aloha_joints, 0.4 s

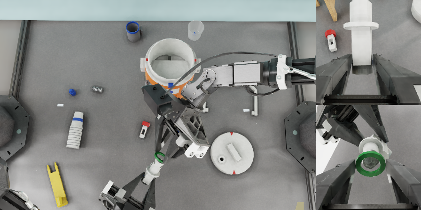R joints -7 9 23 66 53 -69, -74 -19 177, -68 48 -56, 74 47 -48, 33. L joints -39 34 -2 63 87 -115, -129 15 107, 82 -40 -41, -50 -85 -16, 23. Camera -145 -12 810, 28 1 -96, 2 -100 0
[-0.682, 0.598, -0.027, 1.104, 1.520, -2.008, 0.35, -0.121, 0.161, 0.409, 1.156, 0.921, -1.212, 0.51]

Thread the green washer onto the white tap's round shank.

[-0.682, 0.598, -0.027, 1.104, 1.520, -2.008, 0.00, -0.113, 0.166, 0.417, 1.166, 0.905, -1.217, 0.00]
